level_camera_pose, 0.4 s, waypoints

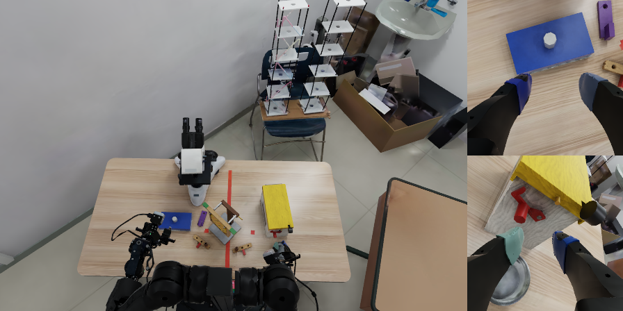R 200 1192 305, 5 31 95, 76 -62 16, 28. L -287 1179 369, 20 77 61, 95 1 -31, 45. Camera 1325, 1 85 52, 100 -1 0
R550798326505531595576438516028 L428795342520577561595501469045

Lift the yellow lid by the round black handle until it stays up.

R559790328498536593597480510036 L428795342520577561595501469044
